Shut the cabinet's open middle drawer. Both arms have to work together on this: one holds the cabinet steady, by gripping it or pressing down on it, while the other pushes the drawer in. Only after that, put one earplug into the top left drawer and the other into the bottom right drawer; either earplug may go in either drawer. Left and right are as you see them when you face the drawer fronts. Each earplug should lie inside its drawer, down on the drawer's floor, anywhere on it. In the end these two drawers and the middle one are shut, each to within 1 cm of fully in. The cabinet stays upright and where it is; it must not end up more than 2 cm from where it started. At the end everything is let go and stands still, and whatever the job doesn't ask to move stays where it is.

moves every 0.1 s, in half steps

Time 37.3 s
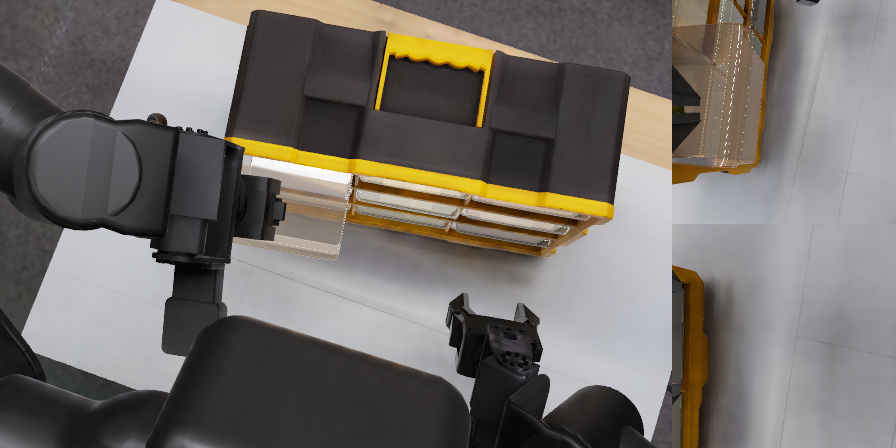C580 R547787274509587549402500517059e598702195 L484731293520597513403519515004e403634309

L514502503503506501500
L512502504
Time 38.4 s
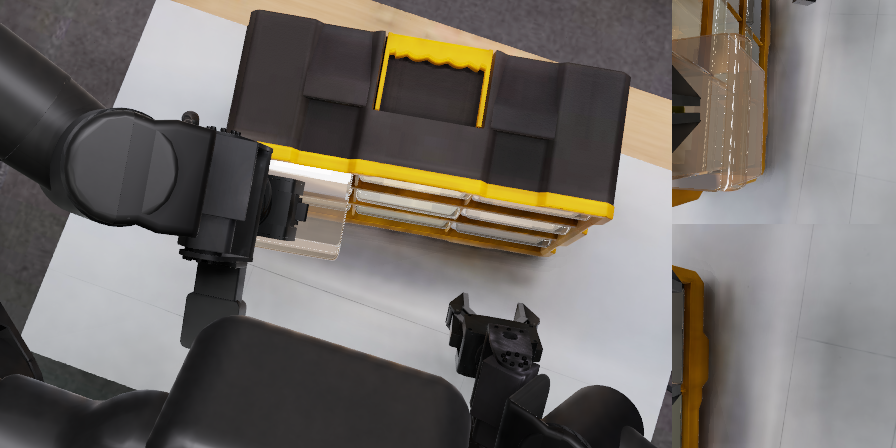C580 R547787274509587549402500517059e598702195 L489735294518598513403515520004e411635313

L504564505496498512500
L506564504496498512500
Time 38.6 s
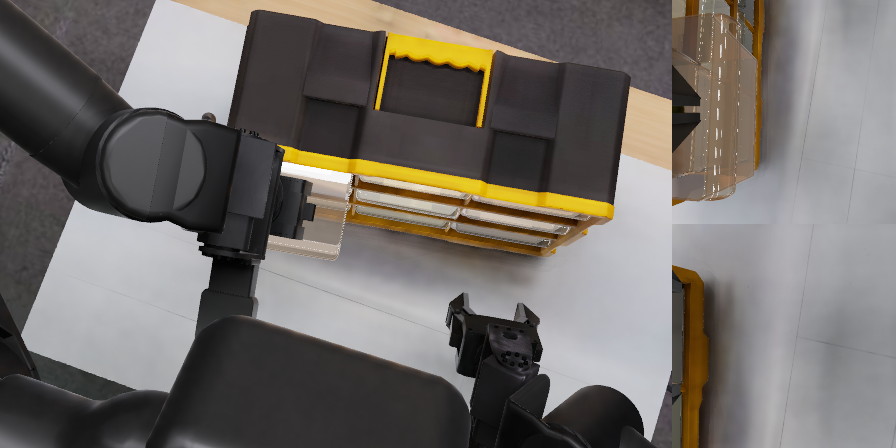C580 R547787274509587549402500517059e598702195 L489742295513598512402511519004e417638315

L505564502494498513500
L506564504494498513500
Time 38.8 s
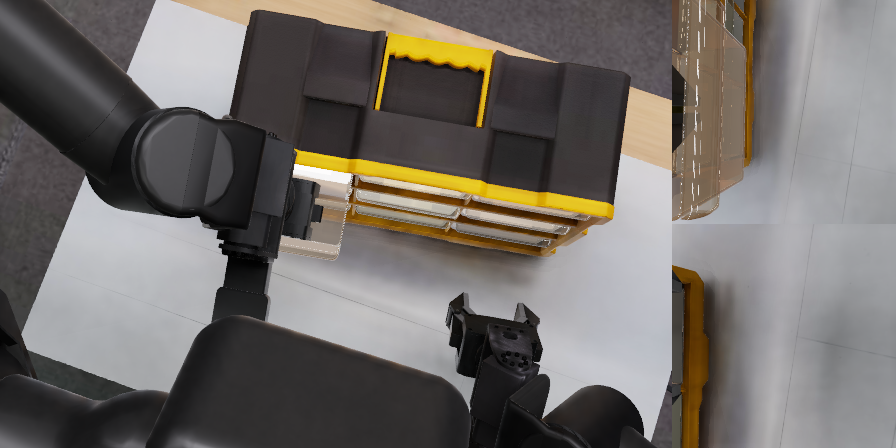C580 R547787274509587549402500517059e598702195 L489748295509599510402507518004e422642317

L506550504498500507500
L503536501
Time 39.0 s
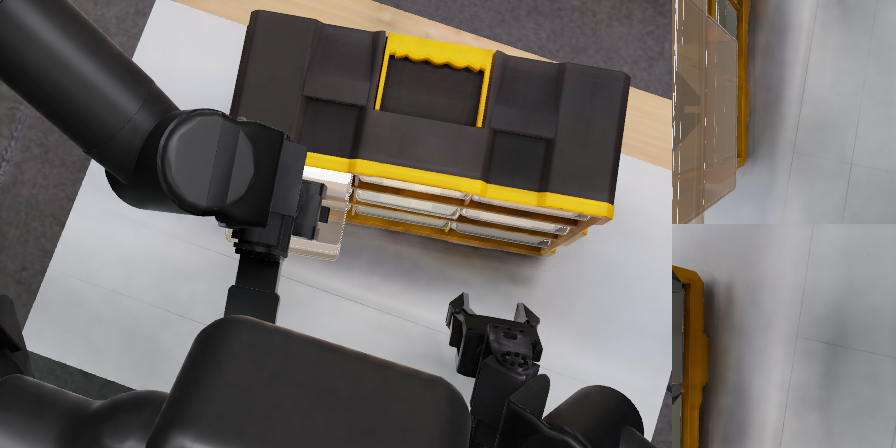C580 R547787274509587549402500517059e598702195 L490753296507599510402505518004e425644318

L500520500500500500517
L498508501498500501517
